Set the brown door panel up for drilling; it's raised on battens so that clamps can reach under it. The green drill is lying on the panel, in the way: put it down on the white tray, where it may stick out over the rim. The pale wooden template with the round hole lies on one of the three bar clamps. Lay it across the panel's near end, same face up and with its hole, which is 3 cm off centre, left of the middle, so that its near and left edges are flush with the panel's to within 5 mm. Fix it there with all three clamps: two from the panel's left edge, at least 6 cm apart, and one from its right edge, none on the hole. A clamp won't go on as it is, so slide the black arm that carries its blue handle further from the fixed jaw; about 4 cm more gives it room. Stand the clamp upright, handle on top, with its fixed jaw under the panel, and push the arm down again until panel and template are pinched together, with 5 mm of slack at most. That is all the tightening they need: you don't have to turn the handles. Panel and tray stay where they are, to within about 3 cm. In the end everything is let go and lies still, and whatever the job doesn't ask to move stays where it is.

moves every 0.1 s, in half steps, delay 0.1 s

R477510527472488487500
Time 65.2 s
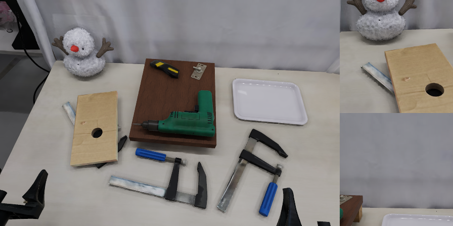C559 R565598268508489599600496492100 L417614283507523597600504492100

R454520554443474475500
R434524572427464460500
R427524577424460453500
R423530584429456446500
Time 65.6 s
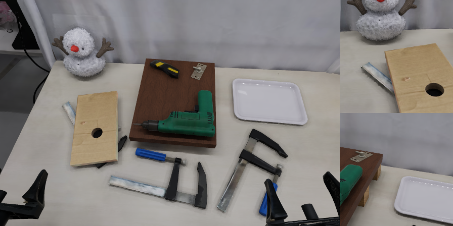C559 R556602278492526596597481513100 L417614283507523597600504492100

R420532586431452446500
R414534593437446445500
R407536596439442447500
R401538600447438448500
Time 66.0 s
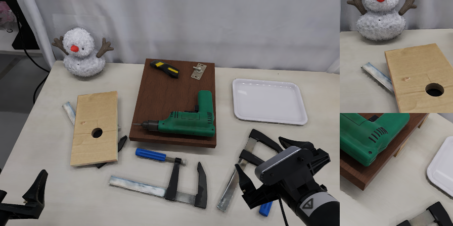C559 R542608294482565573579465551100 L417614283507523597600504492100

R401540602452436451500
R403538602461434456500
R401536600465434462500
R405536596472436467500
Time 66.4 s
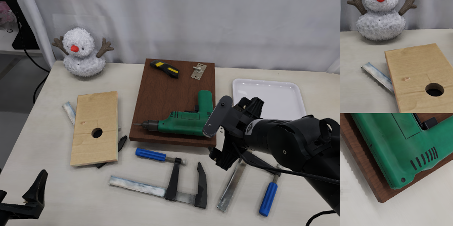C559 R526616312480587546544466583100 L417614283507523597600504492100

R406536592477436473500
R438522556486456484500
R468510522491476493500
R490498501496492498500
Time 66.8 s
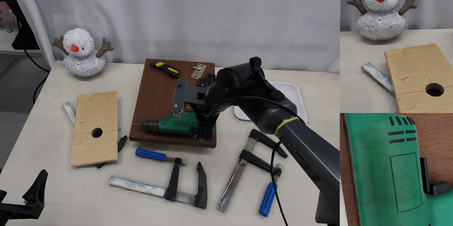C559 R515622324481593531516472595100 L417614283507523597600504492100

R494492499
R494492499
R494492501
R496494500
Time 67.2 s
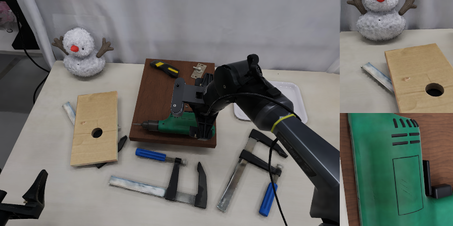C559 R515622324481593530516473595100 L417614283507523597600504492100

R496496498
hold
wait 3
R495528505
R487556508
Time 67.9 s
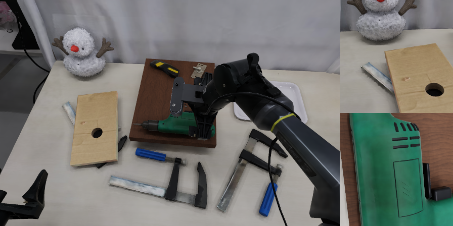C559 R515621324480593530515473595100 L417614283507523597600504492100

R483576512
R484582514
R486572518
R486562520
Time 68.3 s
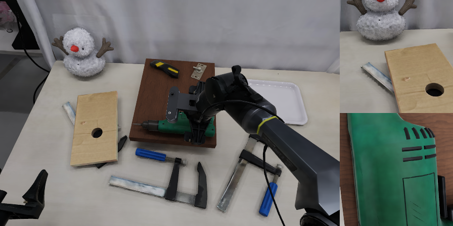C559 R512634325481594529515474595100 L417614283507523597600504492100

R486558520
R486558520
R491540513
R497522506
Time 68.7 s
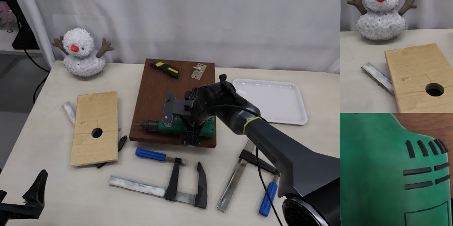C559 R510642328480594529515474595100 L417614283507523597600504492100

R500508502502500502460
R500504502502500502460
R500504502502500500460
R502504498500500500460
